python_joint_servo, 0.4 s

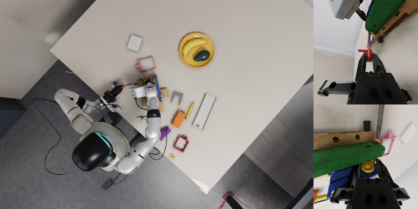R joints -82 -7 81 48 -5 -8 51, 355 81 59, 24 35 -90, 48 77 43, 39. L joints 1 72 -69 -38 1 39 62, 230 173 62, 99 -5 -14, -15 -32 -93, 16. Camera 266 -65 1327, 3 3 -100, 71 -70 0
right.servo_j([-1.429, -0.130, 1.409, 0.836, -0.083, -0.148, 0.899])
right.gripper.move(0.039)
left.servo_j([0.013, 1.255, -1.202, -0.670, 0.009, 0.673, 1.091])
left.gripper.move(0.016)

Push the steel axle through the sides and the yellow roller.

right.gripper.move(0.000)
left.servo_j([-0.015, 1.202, -1.244, -0.656, 0.046, 0.735, 1.048])
left.gripper.move(0.000)
